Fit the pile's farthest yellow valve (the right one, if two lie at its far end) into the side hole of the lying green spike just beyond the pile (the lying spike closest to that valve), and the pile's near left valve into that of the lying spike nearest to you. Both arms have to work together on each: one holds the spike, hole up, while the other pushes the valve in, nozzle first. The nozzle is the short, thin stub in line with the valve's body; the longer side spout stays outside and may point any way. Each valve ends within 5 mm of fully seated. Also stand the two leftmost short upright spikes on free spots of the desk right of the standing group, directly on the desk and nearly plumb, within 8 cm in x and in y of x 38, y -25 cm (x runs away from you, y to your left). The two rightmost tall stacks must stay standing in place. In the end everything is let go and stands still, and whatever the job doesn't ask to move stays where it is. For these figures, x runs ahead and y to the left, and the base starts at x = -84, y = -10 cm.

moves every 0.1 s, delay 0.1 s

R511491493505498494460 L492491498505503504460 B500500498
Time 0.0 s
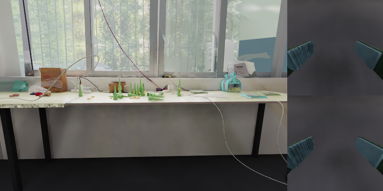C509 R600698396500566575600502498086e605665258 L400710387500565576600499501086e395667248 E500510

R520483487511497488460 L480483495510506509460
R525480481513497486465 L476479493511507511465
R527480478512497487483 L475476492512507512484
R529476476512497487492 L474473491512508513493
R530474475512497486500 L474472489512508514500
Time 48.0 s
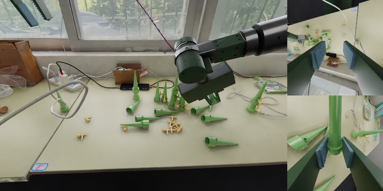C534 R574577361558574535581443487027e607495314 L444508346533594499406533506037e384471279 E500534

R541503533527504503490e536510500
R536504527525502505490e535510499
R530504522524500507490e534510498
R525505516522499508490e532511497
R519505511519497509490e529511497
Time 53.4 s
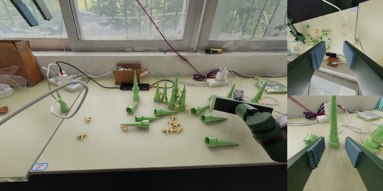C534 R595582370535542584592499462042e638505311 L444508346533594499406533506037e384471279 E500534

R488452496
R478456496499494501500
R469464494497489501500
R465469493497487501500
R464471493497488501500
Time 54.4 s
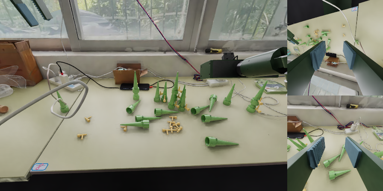C534 R562549363502551586600497500042e640489294 L444508346533594499406533506037e384471279 E500534

R462474492498488501500
R462475492498488501500
R462475492499487500500
R462475492499487500500
R461475492499488501500
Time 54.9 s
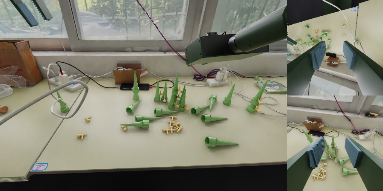C534 R542535359482554582597498523042e638486292 L444508346533594499406533506037e384471279 E500534

R478486495499493501500
R494497498
hold
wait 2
R495502503500499500500e497502504
R478509509498494499500e489505514
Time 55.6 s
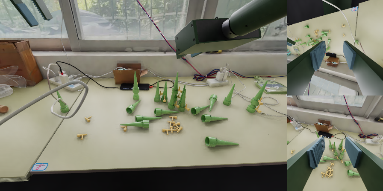C534 R536531358476554580596499529042e635486294 L444508346533594499406533506037e384471279 E500534

R455520516497487499500e479512527
R435529522496482500500e470520539
R420539525495477500500e461529548
R409546524496474501500e454539552
R402552519498473503500e448549552
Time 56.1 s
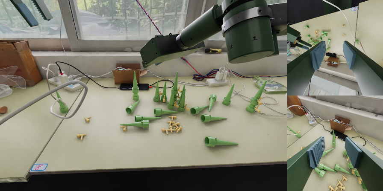C534 R500546369449559563579501562042e619499312 L444508346533594499406533506037e384471279 E500534

R400556512500472504500e445557548
R403558505502473506500e444563541
R408556497504475508500e446566532
R417551489505478508500e449565523
R429544484506481509500e455559515
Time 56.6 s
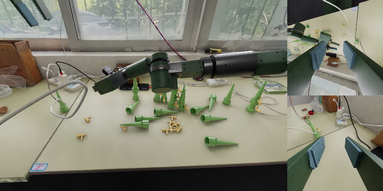C534 R451573371419548535541503591042e593527332 L444508346533594499406533506037e384471279 E500534

R443535483505485508500e463550508
R459526485504489506500e472538503
R475515489502494504500e483522501
R490506495501498502500e493509500
R498502499
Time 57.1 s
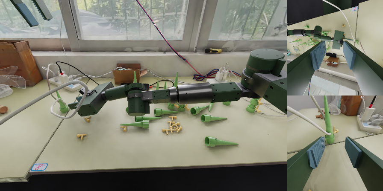C534 R432583365410537523525500597042e580545335 L444508346533594499406533506037e384471279 E500534

hold
hold
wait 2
R495503498
R490506496
R488507494
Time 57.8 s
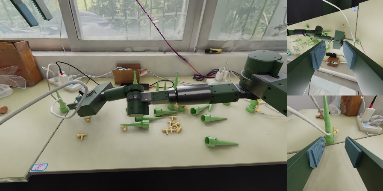C534 R431585366410537524525499597042e578547335 L444508346533594499406533506037e384471279 E500534

R488507494
R488507495
R492505497
R492504500
R489505503
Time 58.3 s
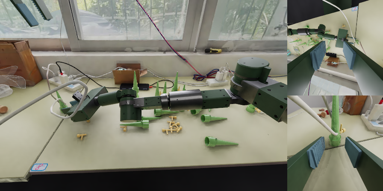C534 R425587364410537524525499597042e572550334 L444508346533594499406533506037e384471279 E500534

R487505502
R486505502
R491504501
R494501500
R494500501
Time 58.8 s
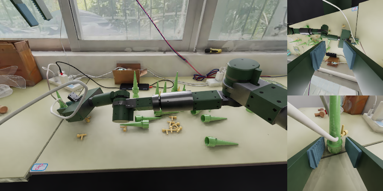C534 R420590365410537524525500597042e567550332 L444508346533594499406533506037e384471279 E500534

R496500501500499500460
R499500500500499500460
R500500500500500500473
R500500500500500500473
R500500500500500500473
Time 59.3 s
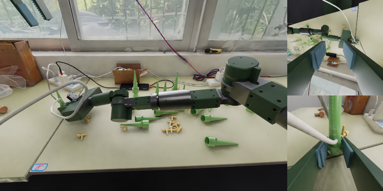C534 R419590365410537523525500597027e566548332 L444508346533594499406533506037e384471279 E500534

R502499501
R505499501
R509499503
R512500506
R511500506
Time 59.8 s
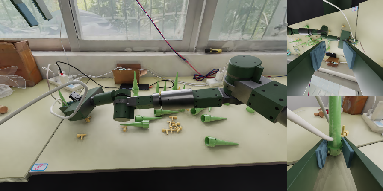C534 R422589367410537523525500597027e568548332 L444508346533594499406533506037e384471279 E500534

R510499505
R509497505
R508497506
R507497505
R507497504
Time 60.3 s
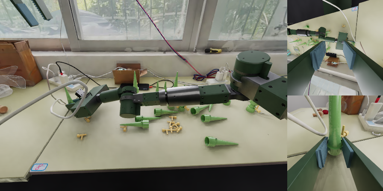C534 R427588369410537523525500597027e572543333 L444508346533594499406533506037e384471279 E500534

R504498503
R509489506e503474496
R515479510e504453491
R510483507
R503494503
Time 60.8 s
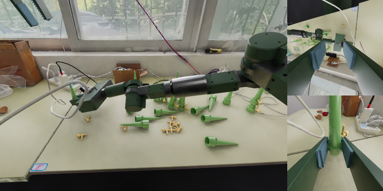C534 R431583372410537523524500597027e574534332 L444508346533594499406533506037e384471279 E500534

hold
hold
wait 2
R506480499
R512460500
R521457495499507498490
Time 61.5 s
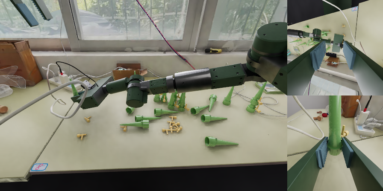C534 R434575372410537523524499597027e577527330 L444508346533594499406533506037e384471279 E500534

R528464492497514497490
R533463488500516495490e530480497
R534458491500517497490
R532463491499515498490
R530466490499514497490
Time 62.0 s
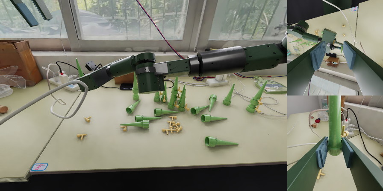C534 R449558367422544543549502587027e588514326 L444508346533594499406533506037e384471279 E500534

R529465490499515497490
R529466490499516498490
R517480493500509499490
R505493498
hold
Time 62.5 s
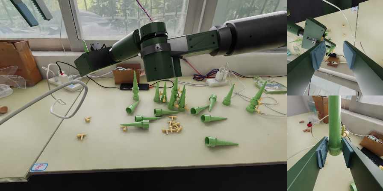C534 R459545363432547557565501576027e592501319 L444508346533594499406533506037e384471279 E500534

hold
hold
R509502503501502499490e504496497
R533505511502507496490e515485489
R567506521502515494490e530471477
R602503528503524494490e543461464
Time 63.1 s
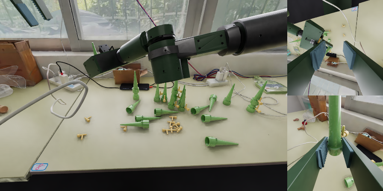C534 R474547368442549565573497568027e599494312 L444508346533594499406533506037e384471279 E500534

R631498529505530494490e552457451
R652492522506534496490e557458440
R662486510507536500490e559464431
R661485495507536503490e557473428
R648488481507533506490e552483431
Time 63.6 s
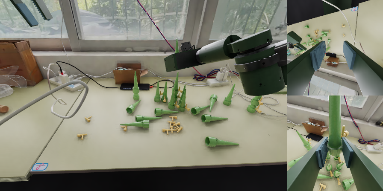C534 R552545375493544590599490512027e624477285 L444508346533594499406533506037e384471279 E500534

R623492472507528507490e544492438
R590496473505521506490e533498453
R552499482503512504490e520501471
R519499493501504502490e508501488
R503500499
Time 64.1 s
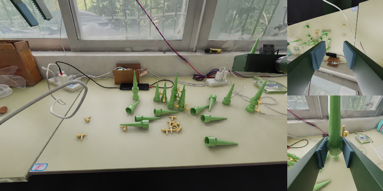C534 R593543364519538590598499480027e640473264 L444508346533594499406533506037e384471279 E500534

hold
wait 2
R503506501500501500490e498501505
R508522505500503499490e493503519
R514541508500504497490e487506537
R514557508500503497490e482511550
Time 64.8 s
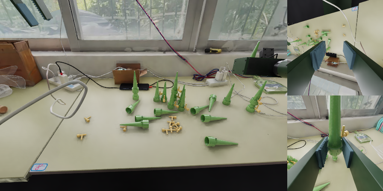C534 R596551366523537590597498476027e638475271 L444508346533594499406533506037e384471279 E500534

R511565504e479517557
R505566498499498499490e478522558
R500560493499496500490e480524552
R496548490499496502490e483522542
R496530492499497501490e489515526
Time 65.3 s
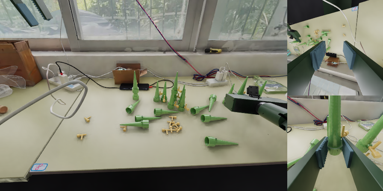C534 R598581365520537591598500479027e629483294 L444508346533594499406533506037e384471279 E500534

R498512497e496506510
R500503500
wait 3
R500502500
R500504500
R500505500
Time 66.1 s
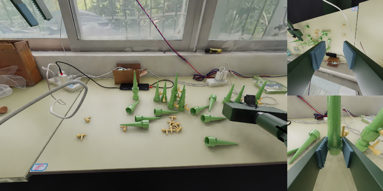C534 R597584364519537591598499480027e627487300 L444508346533594499406533506037e384471279 E500534

R500506500
R500506499
R500505499
R500505500
R500504500
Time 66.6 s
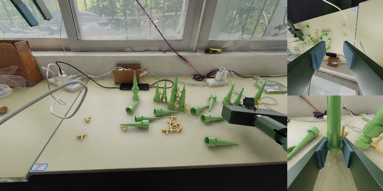C534 R597587364519538591598499480027e626489303 L444508346533594499406533506037e384471279 E500534

R500504500
R500505500e494500503
R500505500e493500503
R500504500
R500504500
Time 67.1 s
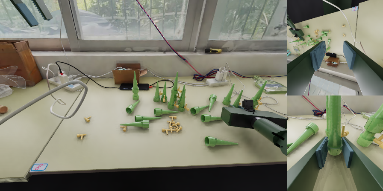C534 R597589364519538591598499480027e624490305 L444508346533594499406533506037e384471279 E500534

R500505500
R500505500
R500504500
R500500500
R500500500
